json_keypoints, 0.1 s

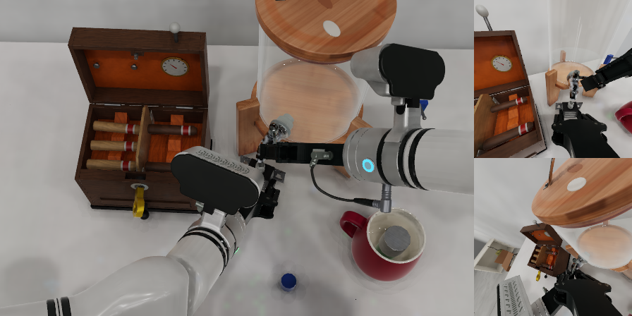R 414 -54 164, 41 58 -70, 22 -81 -54, 16. L 416 -33 62, 67 -34 -66, -45 -89 1, 36. Camera 111 6 768, 44 -2 -90, -4 -100 0
{"right": {"points": [364.6, -123.6, 248.2, 409.8, -39.1, 173.7, 418.0, -68.7, 154.0]}, "left": {"points": [335.8, 7.9, 141.3, 404.0, -58.0, 62.6, 428.9, -8.0, 62.2]}}

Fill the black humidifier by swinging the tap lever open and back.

{"right": {"points": [365.2, -117.0, 248.9, 412.8, -33.0, 175.6, 416.0, -60.9, 154.2]}, "left": {"points": [335.8, 7.9, 141.3, 408.5, -48.9, 62.5, 424.4, -17.2, 62.3]}}
